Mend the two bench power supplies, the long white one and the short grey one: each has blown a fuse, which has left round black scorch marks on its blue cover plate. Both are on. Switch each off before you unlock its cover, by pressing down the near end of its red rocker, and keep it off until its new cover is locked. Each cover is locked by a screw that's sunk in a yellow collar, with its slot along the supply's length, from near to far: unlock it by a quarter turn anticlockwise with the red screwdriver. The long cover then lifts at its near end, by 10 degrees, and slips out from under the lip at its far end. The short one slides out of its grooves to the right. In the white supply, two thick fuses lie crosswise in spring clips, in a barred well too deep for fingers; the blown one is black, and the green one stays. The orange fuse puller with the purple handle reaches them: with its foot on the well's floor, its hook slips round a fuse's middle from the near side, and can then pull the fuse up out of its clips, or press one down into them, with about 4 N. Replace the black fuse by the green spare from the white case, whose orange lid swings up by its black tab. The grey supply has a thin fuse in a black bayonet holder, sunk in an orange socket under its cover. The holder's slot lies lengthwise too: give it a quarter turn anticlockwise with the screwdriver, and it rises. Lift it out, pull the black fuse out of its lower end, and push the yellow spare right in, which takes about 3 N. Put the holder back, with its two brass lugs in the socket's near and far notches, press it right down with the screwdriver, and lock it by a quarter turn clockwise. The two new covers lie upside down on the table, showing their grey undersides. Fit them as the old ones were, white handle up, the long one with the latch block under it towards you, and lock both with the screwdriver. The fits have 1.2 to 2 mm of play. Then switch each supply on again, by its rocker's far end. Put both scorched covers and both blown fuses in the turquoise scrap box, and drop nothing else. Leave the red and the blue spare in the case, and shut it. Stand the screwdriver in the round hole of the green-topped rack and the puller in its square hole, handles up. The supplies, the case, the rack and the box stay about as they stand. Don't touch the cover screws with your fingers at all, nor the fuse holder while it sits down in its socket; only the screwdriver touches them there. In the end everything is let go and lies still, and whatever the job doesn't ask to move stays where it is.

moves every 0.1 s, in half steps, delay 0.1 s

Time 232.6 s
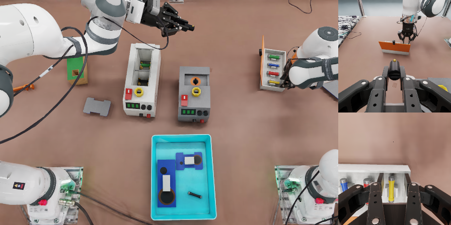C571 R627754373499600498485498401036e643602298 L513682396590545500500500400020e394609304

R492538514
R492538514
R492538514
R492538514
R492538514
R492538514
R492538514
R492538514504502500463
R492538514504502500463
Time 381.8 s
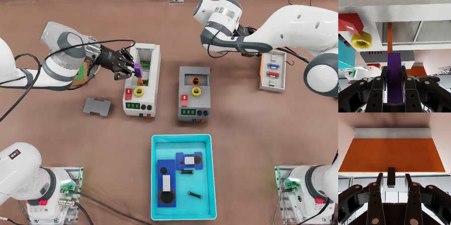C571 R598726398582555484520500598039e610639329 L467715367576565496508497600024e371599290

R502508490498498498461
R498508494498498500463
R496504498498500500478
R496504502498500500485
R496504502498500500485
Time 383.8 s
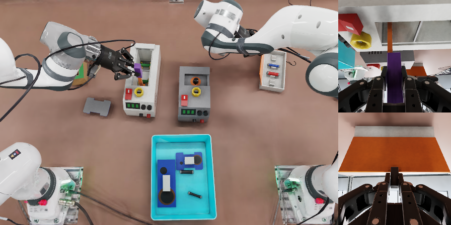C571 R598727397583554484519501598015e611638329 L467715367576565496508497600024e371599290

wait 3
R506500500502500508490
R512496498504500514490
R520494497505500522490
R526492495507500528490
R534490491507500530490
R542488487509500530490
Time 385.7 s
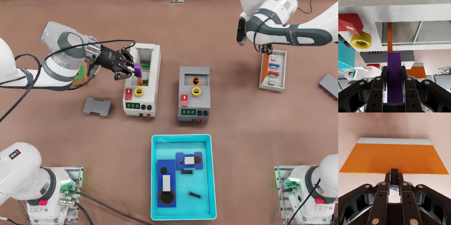C571 R608726397545588489519503598015e636613315 L467715367576565496508497600024e371599290

R565504474511500530490
R565506474511500530490
R565510472511500532490
R565512472511500532490
R565516472511502532490
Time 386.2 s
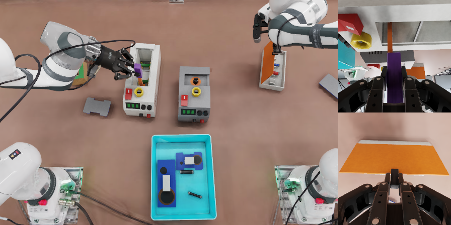C571 R614726396525597493518503598015e642606305 L467715367576565496508497600024e371599290

R563518470511502532490
R561522470511504532490
R559524470511504532490
R557526470511504532490
R555528470511504530490
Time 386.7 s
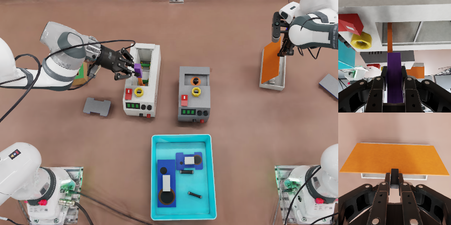C571 R621728395501600497516503599015e646602297 L467715367576565496508497600024e371599290

R553532470511506530490
R549532469509506530490
R547534469509506530490
R545534469509506528490
R543536471507506528490
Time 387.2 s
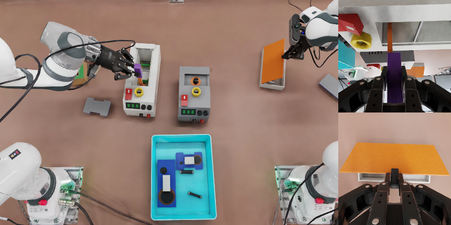C571 R626732394480598502516501599015e651601295 L467715367576565496508497600024e371599290

R541538473507506530490
R539540475505506530490e540510503
R537542475505506532490e548514505
R533542477505506530490
R531542477505506530490
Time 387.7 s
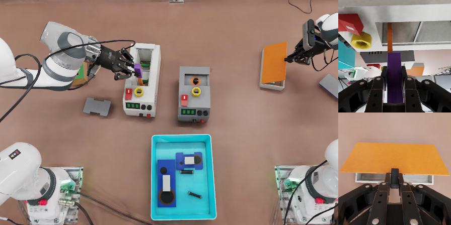C571 R631737393457590507516500599015e659604296 L467715367576565496508497600024e371599290

R529544477503506530490
R527542479503506530490
R523542479503506530490
R519538481503504532490
R517536480501504532490
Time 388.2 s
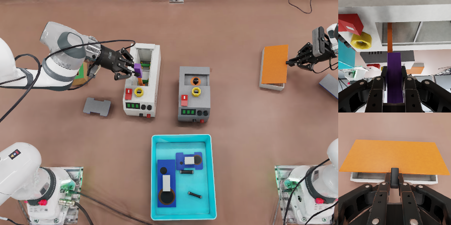C571 R635743392443582511517498599015e670609298 L467715367576565496508497600024e371599290

R513534482501504532490
R511532482501504530490
R511530482501504530490
R506522484499504522490
R506520484499504520490
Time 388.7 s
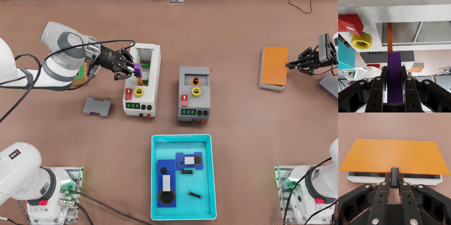C571 R636748392429569513517498599015e684619299 L467715367576565496508497600024e371599290

R506520484499504518490
R506518484498504516490
R506520484499504518490
R507520482499504520490
R507518482497504518490
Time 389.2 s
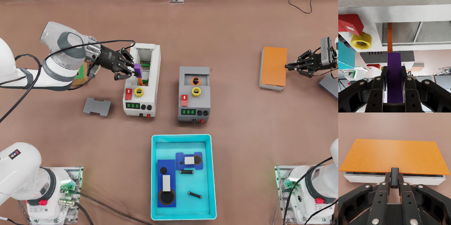C571 R637751392422561514517498599015e690625300 L467715367576565496508497600024e371599290

R507514482498504514490
R507510482496504508490
R505506482496504504490
R507502482496504502490
R507502482496504502490
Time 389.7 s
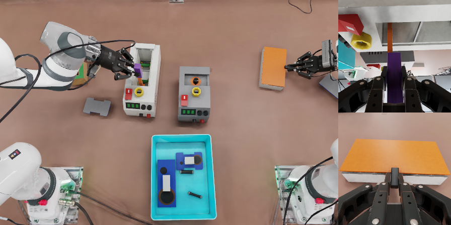C571 R637753392419557515517498599015e694629300 L467715367576565496508497600024e371599290

R507502482496504502490
R507502482496504502490
R507502482
R506502484
R506502484
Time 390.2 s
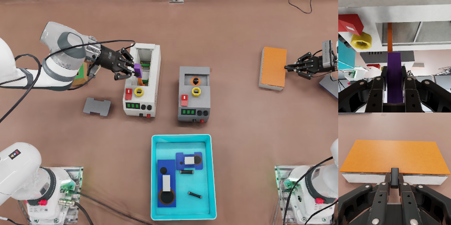C571 R637753391419556516519499598015e694629299 L467715367576565496508497600024e371599290

R504502486
R502500490
R502500492
R500500494
R500500494
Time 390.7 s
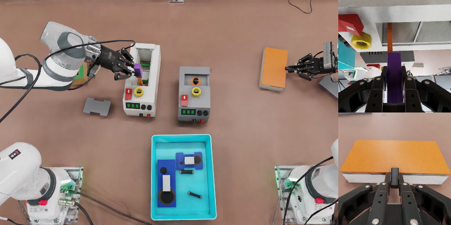C571 R637753390418555516520500598015e695629299 L467715367576565496508497600024e371599290

R500500494
R500500496
R500500496
hold
hold
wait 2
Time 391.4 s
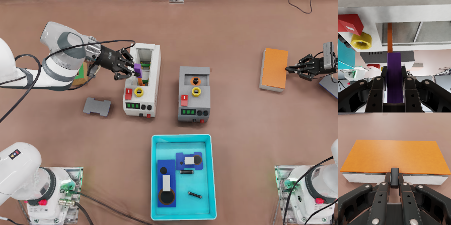C571 R637753389419556516519500598015e694628298 L467715367576565496508497600024e371599290

hold
R500502502500500498524
R500502502500500498524
R500502502500500498524
R500502504498500498514
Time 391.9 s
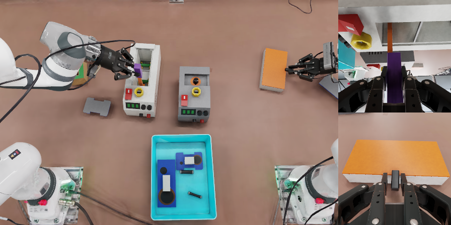C571 R637753389419556515518500598036e694628298 L467715367576565496508497600024e371599290

R502500506
R502500506
R504500506
R504500506
R504502506
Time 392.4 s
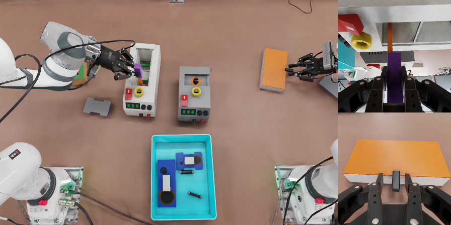C571 R637753389419557515518500598039e693627299 L467715367576565496508497600024e371599290

R502502506
R502502506
R500500506
R500500506
hold
hold
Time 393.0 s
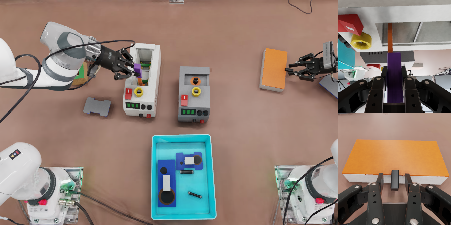C571 R637753389420557515519500598039e693627299 L467715367576565496508497600024e371599290

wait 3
R512494496 L500494498
R524484495 L500488498
R548472487498502498504 L498478498
R569458478492502494500 L496472498
R563456474492502494500 L496474500
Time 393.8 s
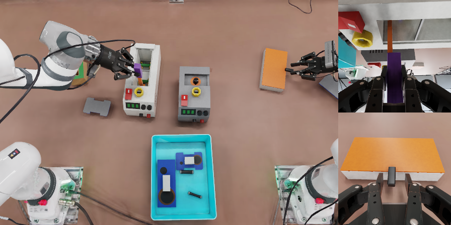C571 R642752390421559516520501598043e692626298 L467713367576565495509497600024e372598288

R565460466484504484500 L496470500
R563470460477504473500 L498466500
R559480452469506467510 L498464502
R556484448467508463510 L496464506
R552488443465508459515 L496464510506498504490
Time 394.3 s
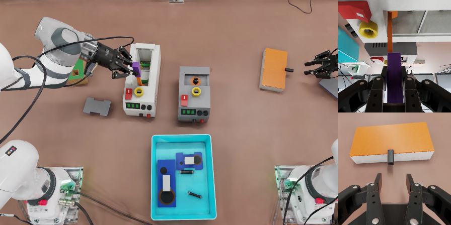C571 R656748387431572511526510596053e686618295 L466708365577564493508501600024e381596279

R552490443465508457506 L498462514508498504490
R554492444467510457511 L504460514510500504490
R554492446469512457506 L506454514510500500490
R556494446473514457511 L510448516508498498490
R558496448473516455506 L511444518508498496490
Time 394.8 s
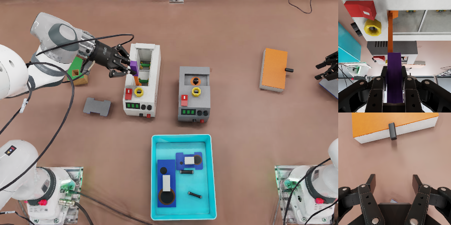C571 R666747381453588499537521590064e674610295 L465705364574567493509500600024e396596269

R558498448475516455510 L511440518506498494490
R558498448477516455500 L511436518506498494490
R555498450479516455507 L511424518506498494490
R555496450479516455500 L511412518506496494490
R553496450481518457507 L513394518506496496490
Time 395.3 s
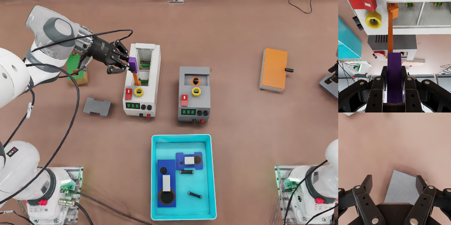C571 R677747375477597489551522583076e666606295 L464698365574567493509500600024e401596264

R551496451483516457500 L515382520508496496490
R537496459489512470500 L515400518508498496490
R535498459491512470500 L487414522508496496490
R539498457491512468500 L459428527506494496490
R535498459491510472500 L449438527506494496490
